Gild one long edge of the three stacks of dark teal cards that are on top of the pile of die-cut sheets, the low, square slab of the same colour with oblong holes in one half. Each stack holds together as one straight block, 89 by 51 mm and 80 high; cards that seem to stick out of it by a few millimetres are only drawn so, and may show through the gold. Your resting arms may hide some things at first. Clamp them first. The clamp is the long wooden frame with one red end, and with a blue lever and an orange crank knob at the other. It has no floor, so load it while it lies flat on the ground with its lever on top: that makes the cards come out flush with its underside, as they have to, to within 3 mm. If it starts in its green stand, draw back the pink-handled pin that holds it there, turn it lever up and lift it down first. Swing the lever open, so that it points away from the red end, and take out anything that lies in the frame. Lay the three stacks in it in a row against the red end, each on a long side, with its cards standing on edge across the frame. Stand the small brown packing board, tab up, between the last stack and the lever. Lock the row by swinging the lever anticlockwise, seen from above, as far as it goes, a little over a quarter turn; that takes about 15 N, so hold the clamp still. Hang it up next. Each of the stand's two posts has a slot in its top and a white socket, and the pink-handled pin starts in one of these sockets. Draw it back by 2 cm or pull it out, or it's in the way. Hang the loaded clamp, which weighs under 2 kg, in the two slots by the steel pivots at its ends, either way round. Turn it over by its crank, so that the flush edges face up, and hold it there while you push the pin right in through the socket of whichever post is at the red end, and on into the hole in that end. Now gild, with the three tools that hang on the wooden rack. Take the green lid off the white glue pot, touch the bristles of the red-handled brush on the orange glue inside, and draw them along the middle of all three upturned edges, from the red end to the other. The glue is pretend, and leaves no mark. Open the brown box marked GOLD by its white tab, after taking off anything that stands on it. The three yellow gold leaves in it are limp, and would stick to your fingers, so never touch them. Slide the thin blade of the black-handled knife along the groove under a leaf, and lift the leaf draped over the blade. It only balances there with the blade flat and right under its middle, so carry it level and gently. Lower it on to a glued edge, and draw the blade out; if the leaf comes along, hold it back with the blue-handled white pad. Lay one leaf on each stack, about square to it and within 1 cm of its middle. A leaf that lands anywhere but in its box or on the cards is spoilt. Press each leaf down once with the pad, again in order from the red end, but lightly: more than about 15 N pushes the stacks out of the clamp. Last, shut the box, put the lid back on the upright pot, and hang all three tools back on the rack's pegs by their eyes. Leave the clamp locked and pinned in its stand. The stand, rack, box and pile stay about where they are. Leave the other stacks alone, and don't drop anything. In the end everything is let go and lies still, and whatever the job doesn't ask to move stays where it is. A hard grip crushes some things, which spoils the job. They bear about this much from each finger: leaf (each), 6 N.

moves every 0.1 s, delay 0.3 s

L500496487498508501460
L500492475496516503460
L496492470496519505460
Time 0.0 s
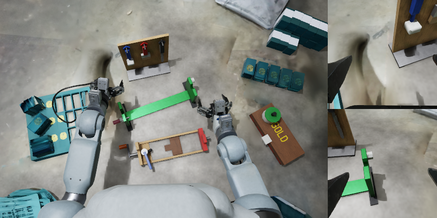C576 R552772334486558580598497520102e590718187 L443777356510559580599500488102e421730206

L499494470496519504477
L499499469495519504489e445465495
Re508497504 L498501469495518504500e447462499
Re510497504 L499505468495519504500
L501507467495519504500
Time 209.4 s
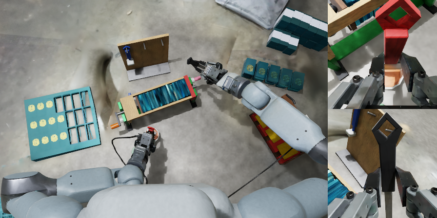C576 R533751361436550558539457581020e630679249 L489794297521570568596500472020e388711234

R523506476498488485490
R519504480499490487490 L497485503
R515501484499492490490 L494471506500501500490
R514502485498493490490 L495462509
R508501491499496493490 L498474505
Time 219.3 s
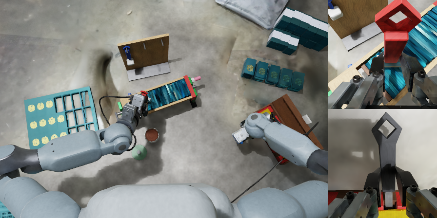C576 R603822301518598508447503585019e630681246 L482771332524569568594499467020e380695252

R509499506 L492502497
R508498506 L492502496
R508498506 L492502496
R506499505 L493502497
R504499504 L495502498
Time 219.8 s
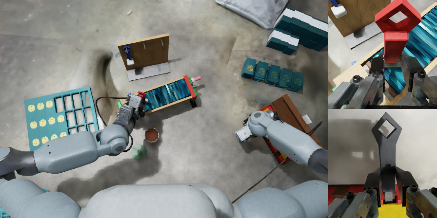C576 R606822303518598508447503585019e630681247 L480771331524569568594499467020e378694250

R502499502 L497502498
R501499502 L498502498
L498502498
L498501498
L498501499
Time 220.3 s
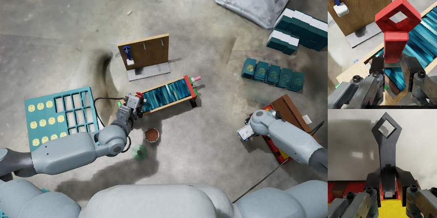C576 R608822304518598508447503585019e630681247 L478771330524569568594499467020e377692249

L499502499
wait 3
R499499499
R498498499501499500490
R498497499
R498498498
R499495498
R499492498
R499482500
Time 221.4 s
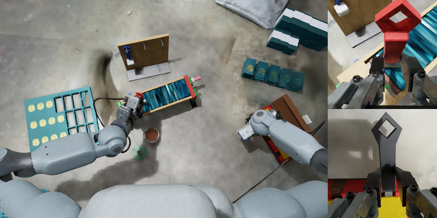C576 R608821305518598509447502585019e631680246 L478771330524569568594500467020e377692249

R497474501500499500490
R492470503500496500490
R486470504500494500490
R479470505501492501490
R476471505501490501490
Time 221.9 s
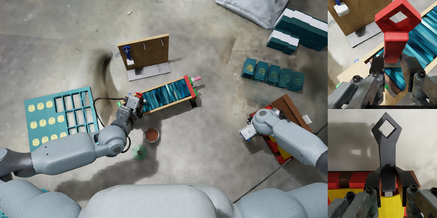C576 R608813304518598508446503584020e633675244 L478771330524569568594500467020e377692249

R475472505500489501490
R474473506500489501490
R474475507501488500490
R473478505501488500490
R472481504500488501490
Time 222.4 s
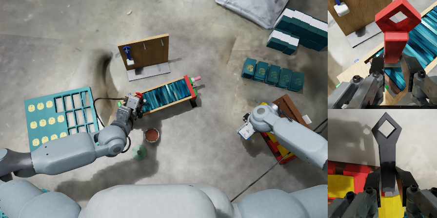C576 R599799306516598511433503574020e635670243 L478771330524569568594500467020e377692249

R473483505500488501490
R473484507501488500490
R473486506500488500490
R473487505500488501490
R474488506501489501490
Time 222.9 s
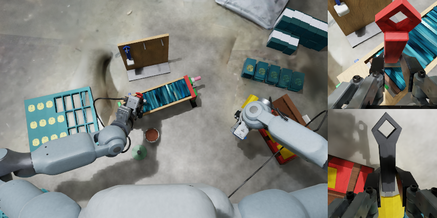C576 R587789308514598514419503559020e635669244 L478771330524569568594500467020e377692249

R474489505500489500490
R473489505500488500490
R473490506501488500490
R474491504500488500490
R476493503500489500490 L500487505500498500490
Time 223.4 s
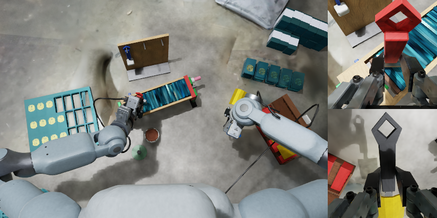C576 R575783311510598516409503541020e633671249 L478771330524569568594500467020e377692249

R479494504501490500490 L500473510500497500490
R483495502500492500490 L503466514501497499490
R481495503500491500490 L506471526503494499490
R478495504500489500490 L507480534502491499490
R474495504500488501490 L508486539502490499490
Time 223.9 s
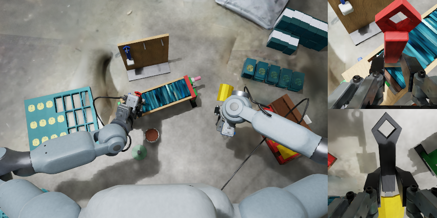C576 R564780313507598519403503523020e630673254 L477767331521571567595500470020e378692251

R475496504500489500490 L505490542502489499490
R475497505500489500490 L506496541502489499490e529522519
R475498505500488500490 L504497542502488499490e531522518
R477500505501488500490 L504502539501488499490
R476501505500489500490 L503503539501489499490
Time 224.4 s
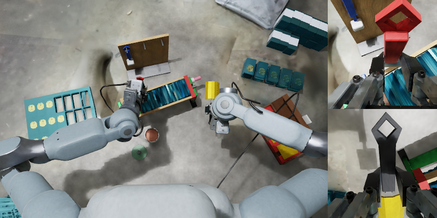C576 R553777315503598519400502504020e626676261 L479762346509571570599500486020e387699259

R476503504500489500490 L503505539501489499490
R476503506500488500490 L502507538502488500490
R478506503500489500490e487498520 L503510533502490500490
R481506504500492500490e488495519 L502510527501492499490
R487505503500493499490 L500507523501494499490e522508506
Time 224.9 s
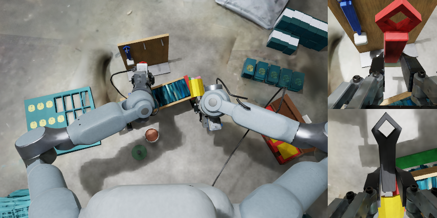C576 R541778318499598520402502483020e621679268 L481766363495571571600500506020e403707267

R493503503501496499490 L501501516501496499490e514506503
R494503502500497500490 L502503511501497499490
R492504501500496500490e494493511 L503503511501497499490
R492504502500496500490e493491513 L503503511
R495503502500497499490 L503501511501498499490
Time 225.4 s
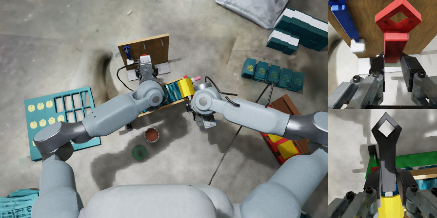C576 R533780320497598519404502471020e616679275 L482772373488571570599501517020e414711271

R496503502501498499490 L502499511
R495503501501497500490 L503498511502498499490
R494503500e495492509 L502499511502498499490
R495504499499498500490e494489511 L503499509501498499490
R497501501 L503496508
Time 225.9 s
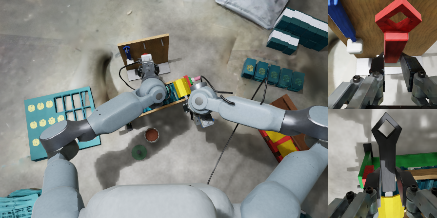C576 R530781321496598519406503465020e614677279 L482776376485571569598501520020e418712273

L503494506
L502494505
L502494505
L502494505
L503494504
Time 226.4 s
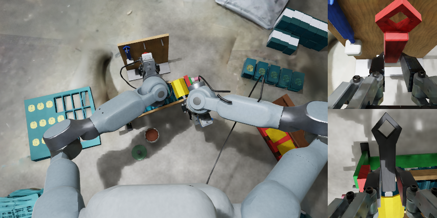C576 R529782321495598519407502463020e612675282 L482777378484571569598501522020e420712274

L503495503
L502497502
L501498502
hold
hold
hold
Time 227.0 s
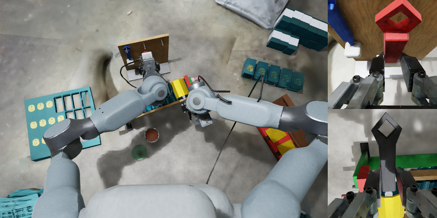C576 R529782321495598519407502463020e612675282 L482776379484570569597500523020e420712274

hold
L500500503
L499500506498500499490
L498501506
L497501507
L498503505
L498503505
L497503505
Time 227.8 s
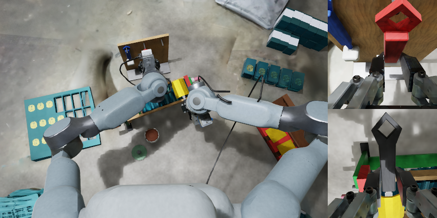C576 R529782321495598519407502463020e612675282 L483775381485571568597499523020e421711275

L497503506
L497503505
L497503505
L498503506
L497503505
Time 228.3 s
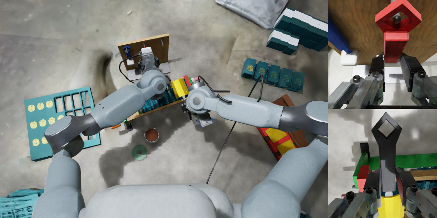C576 R529782321495598519407502463020e612675282 L482776384485571568597499522020e422711276

L497503505
L497504506e500495506
L498503505e500494506
L497502506
L497504505
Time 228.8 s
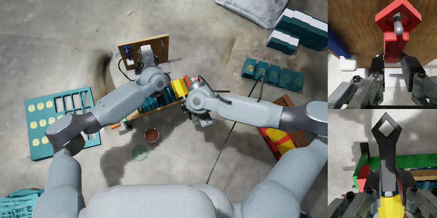C576 R529782321495598519407502463020e612675282 L482777387485572568597499522020e423710277

L497503505
L498505503
L499507502
L499506500
L498504499
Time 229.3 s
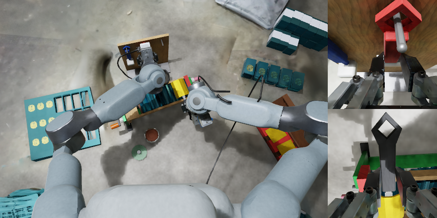C576 R529782321495598519407502463020e612675282 L481778390485571568597499523020e423708279

L499502499
L499502499
L499502499
L499502499
L499502499
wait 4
L500500500499500499525
L500500500499500500525
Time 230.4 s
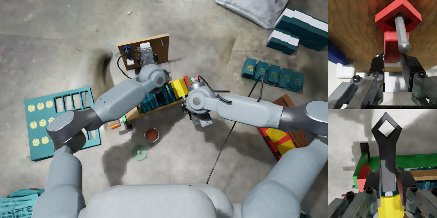C576 R529782321495598519407502463020e612675282 L480780390485572568597499522020e424708280

L499499501500500500522
L499499500500500500507
hold
hold
hold
